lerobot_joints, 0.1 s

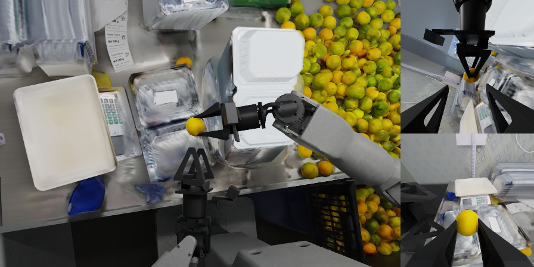R joints -36 -31 57 111 -32 -33 38, 438 158 239, -5 91 -41, 100 5 0, 38. L joints -36 38 -19 -138 -46 28 -20, 373 170 243, 99 -11 8, 3 -42 -91, 74. Torso joints -310. Base. Camera 328 297 901, 13 -21 -97, -9 -98 20
{"right_j1.pos": -35.8, "right_j2.pos": -30.9, "right_j3.pos": 56.8, "right_j4.pos": 110.7, "right_j5.pos": -31.6, "right_j6.pos": -32.9, "right_j7.pos": 38.2, "right_grip.pos": 42, "left_j1.pos": -36.2, "left_j2.pos": 38.2, "left_j3.pos": -19.2, "left_j4.pos": -138.4, "left_j5.pos": -45.9, "left_j6.pos": 28.2, "left_j7.pos": -19.6, "left_grip.pos": 82, "t1.pos": -310.0, "forward.pos": 0.0, "left.pos": 0.0, "turn_left.pos": 0.0}

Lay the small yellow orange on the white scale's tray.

{"right_j1.pos": -35.9, "right_j2.pos": -30.9, "right_j3.pos": 56.8, "right_j4.pos": 110.7, "right_j5.pos": -31.8, "right_j6.pos": -32.8, "right_j7.pos": 38.2, "right_grip.pos": 38, "left_j1.pos": -36.2, "left_j2.pos": 38.2, "left_j3.pos": -19.2, "left_j4.pos": -138.3, "left_j5.pos": -46.0, "left_j6.pos": 28.2, "left_j7.pos": -19.6, "left_grip.pos": 82, "t1.pos": -310.0, "forward.pos": 0.0, "left.pos": 0.0, "turn_left.pos": 0.0}
